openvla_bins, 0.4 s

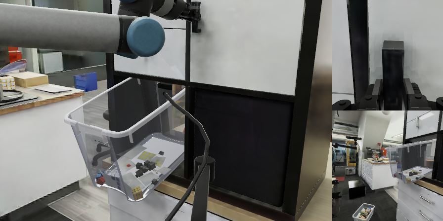R 77 -278 984, 56 1 83, 82 8 -56, 20. Camera 570, 0 -96 -28

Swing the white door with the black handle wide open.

124 130 121 127 128 134 0
